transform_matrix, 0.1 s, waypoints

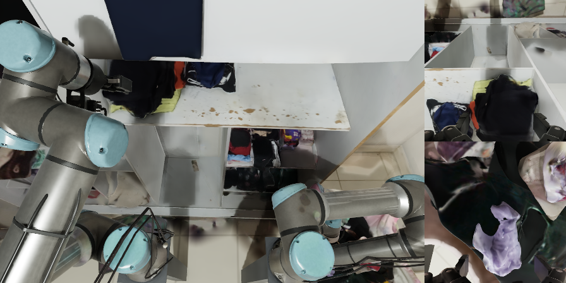R 71 -536 -476, -36 -22 -90, -45 -81 38, 88. L 371 309 329, 51 -2 -86, 1 100 -1, 88. Camera -87 20 842, 51 1 -86, 3 -100 0
right matrix: 0.814 -0.453 -0.363 0.071 -0.548 -0.806 -0.222 -0.536 -0.192 0.380 -0.905 -0.476; gripper: 0.088
left matrix: -0.862 0.010 0.507 0.371 0.002 1.000 -0.015 0.309 -0.508 -0.012 -0.862 0.329; gripper: 0.088

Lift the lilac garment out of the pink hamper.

right matrix: 0.900 -0.109 -0.422 0.073 -0.254 -0.918 -0.305 -0.525 -0.354 0.382 -0.854 -0.490
